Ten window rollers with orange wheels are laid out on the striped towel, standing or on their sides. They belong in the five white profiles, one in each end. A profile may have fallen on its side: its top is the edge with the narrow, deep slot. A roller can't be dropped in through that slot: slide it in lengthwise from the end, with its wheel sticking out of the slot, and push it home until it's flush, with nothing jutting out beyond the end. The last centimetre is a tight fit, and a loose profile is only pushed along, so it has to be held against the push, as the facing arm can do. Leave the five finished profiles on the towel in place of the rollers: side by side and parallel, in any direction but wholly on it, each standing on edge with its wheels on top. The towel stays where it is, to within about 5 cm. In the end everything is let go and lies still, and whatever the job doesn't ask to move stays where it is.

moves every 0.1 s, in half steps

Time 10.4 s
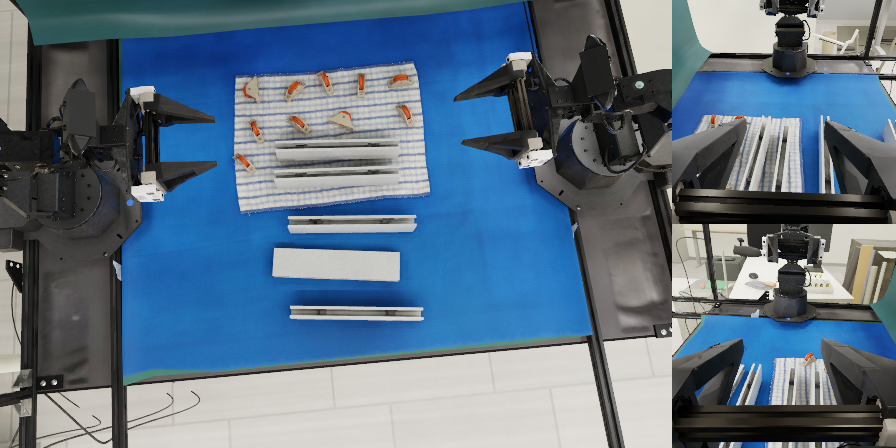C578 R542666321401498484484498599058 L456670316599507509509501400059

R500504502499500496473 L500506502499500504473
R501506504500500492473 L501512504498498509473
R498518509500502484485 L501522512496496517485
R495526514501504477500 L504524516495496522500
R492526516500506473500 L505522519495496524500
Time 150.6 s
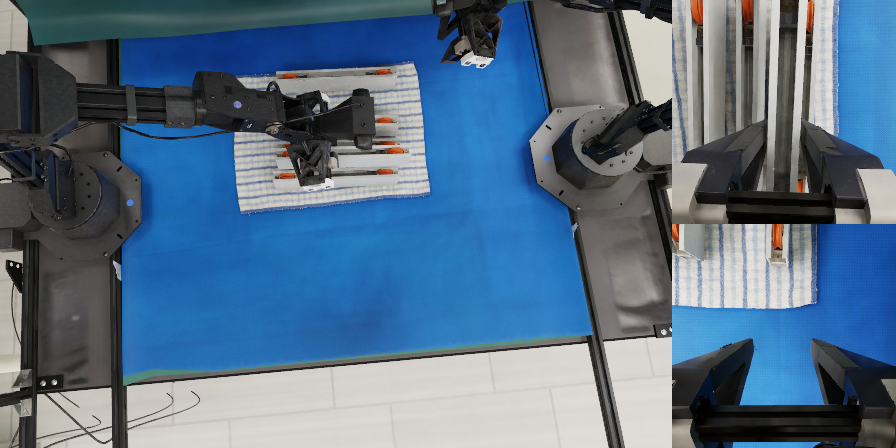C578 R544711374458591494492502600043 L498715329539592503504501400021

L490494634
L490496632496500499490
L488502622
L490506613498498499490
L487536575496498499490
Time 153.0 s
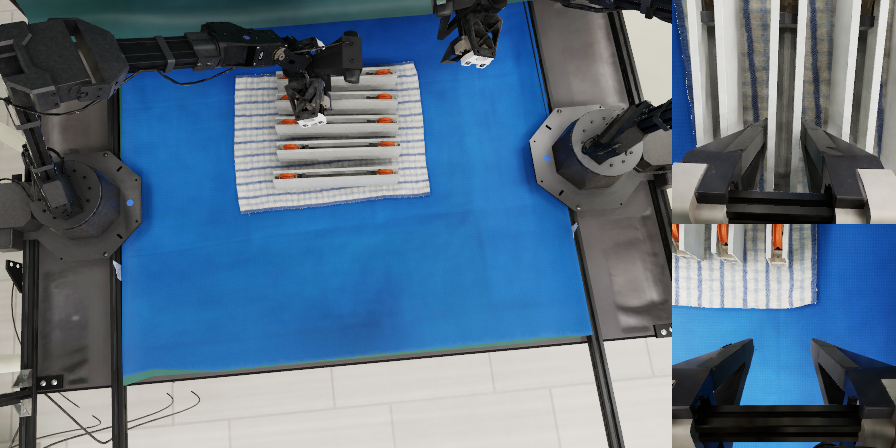C578 R544711374458591494492502600043 L495732360540592500502499400021

L502496500
L502496500
L502496500
L502496500
hold
L502498500500500500514
L502498500500500500512
L502498500502500500510
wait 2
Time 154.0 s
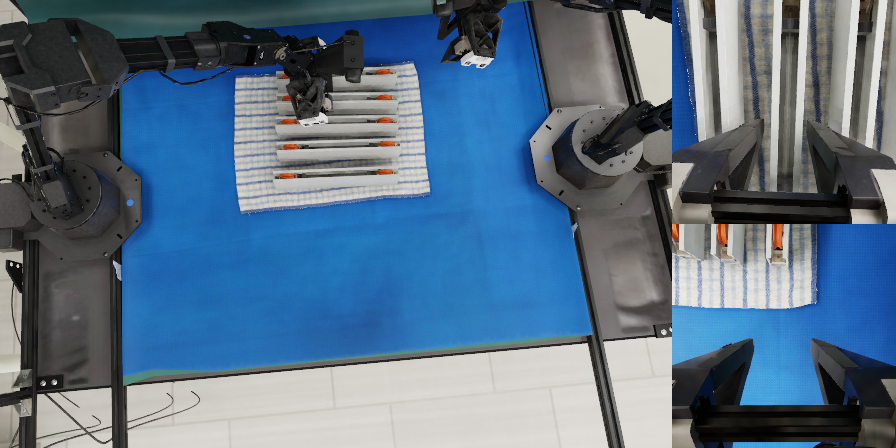C578 R544711374458591494492502600043 L496731360541591500501500400032

L496502499
L498486499500498498500
L500472498501498498500
L495460503
L489452507
L465458500498498500500
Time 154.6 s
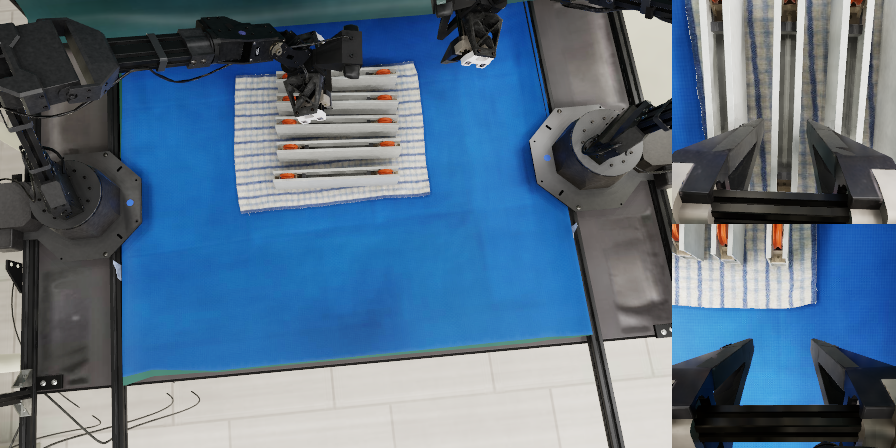C578 R544711374458591494492502600043 L495726360541591501501500400032

L443466495497496503500
L413474496499496502513
L392480497499494502513
L375482492499494502507
L366486488497492503500
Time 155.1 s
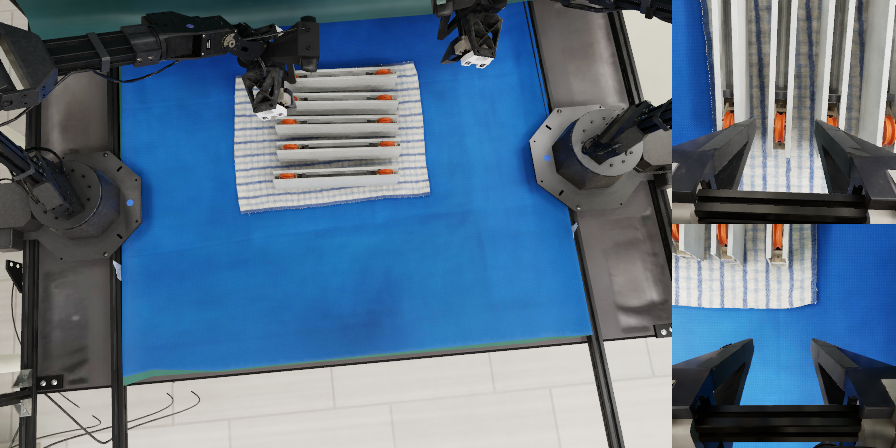C578 R544711374458591494492502600043 L476719358541591501503500400044

L363488485497492503500
L360490482497492505500
L366492480497492505500
L372496481495492503500
L395504482493494504500
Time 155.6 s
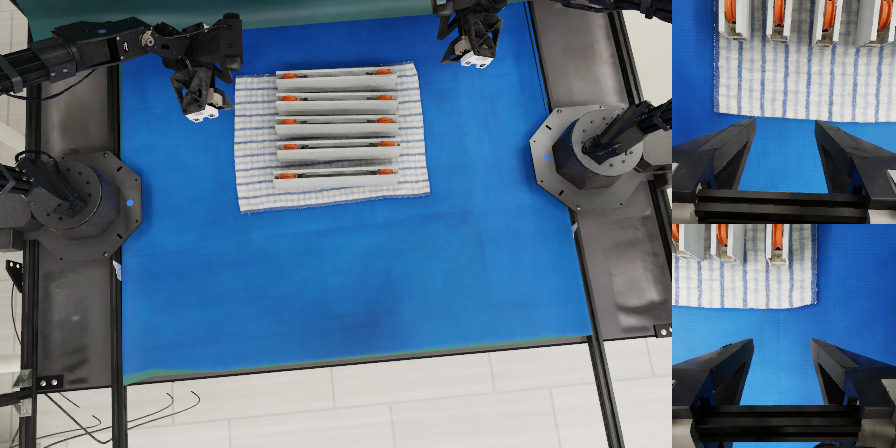C578 R544711374458591494492502600043 L449713355541591503507500400044

L411510480491492506500
L461510491495496503500
L501506504498500500500
L510510506
L505512503
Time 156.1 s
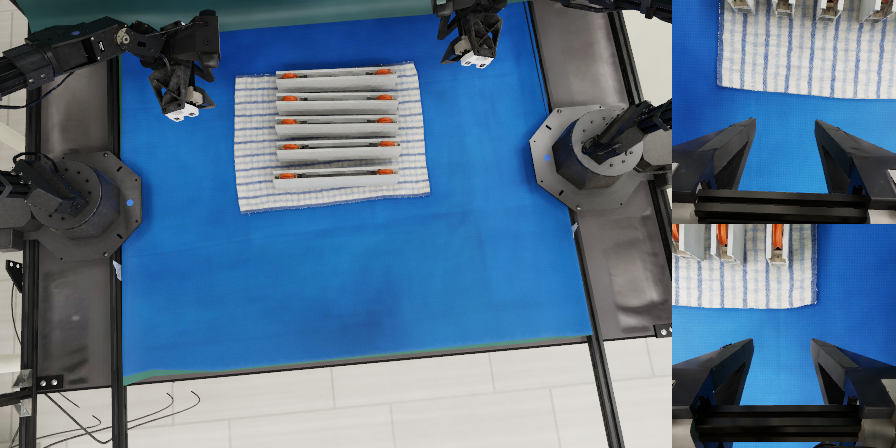C578 R544711374458591494492502600043 L444712355542591504509500400044

L502512500
L500514498
L500514498
L500514498
L500514498
L500514498
L500514498
L500514498
L500510498
L500506498
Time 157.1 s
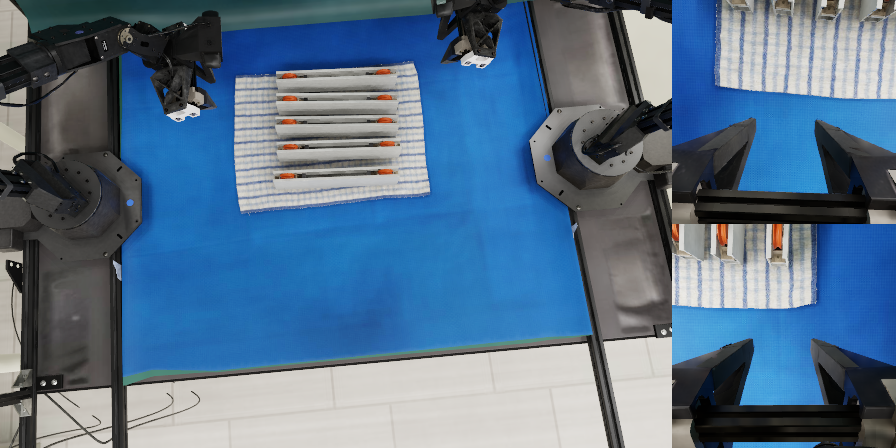C578 R544711374458591494492502600043 L444713355541591503509499400044

hold
hold
hold
hold
hold
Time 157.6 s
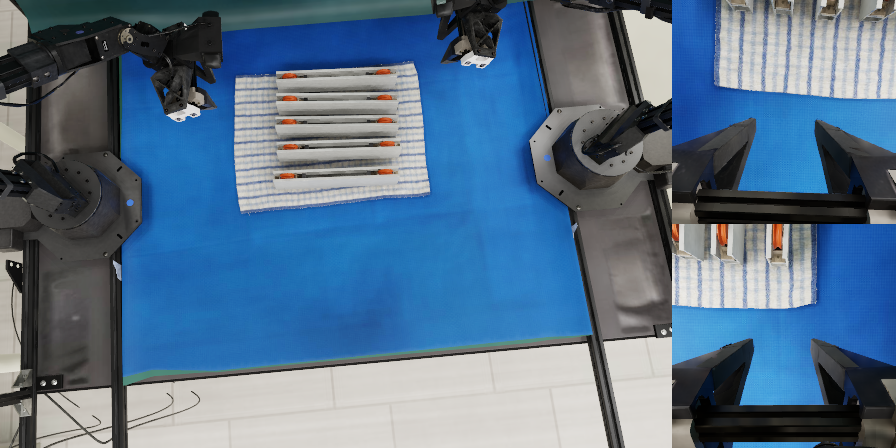C578 R544711374458591494492502600043 L444713355541591503509499400044

hold
hold
hold
hold
hold
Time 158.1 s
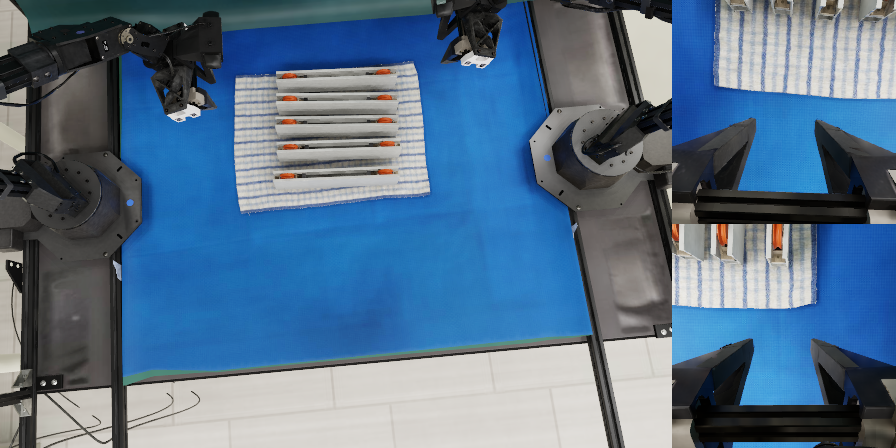C578 R544711374458591494492502600043 L444713355541591503508499400044

hold
hold
hold
hold
hold
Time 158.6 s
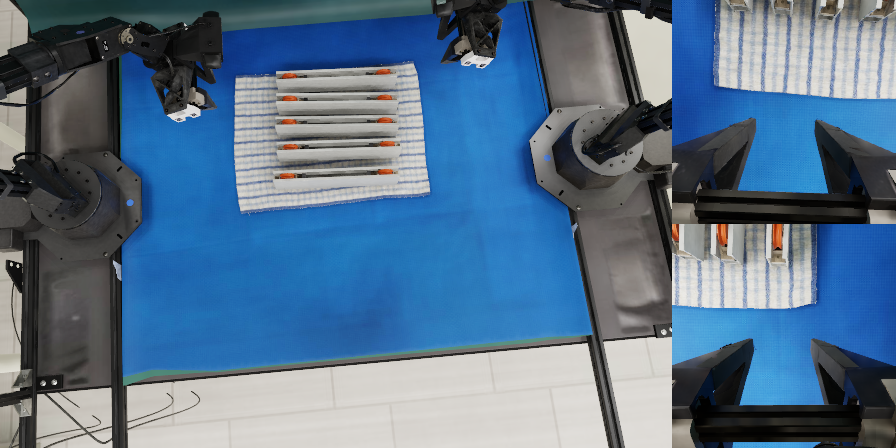C578 R544711374458591494492502600043 L444713355541591503508499400044

done
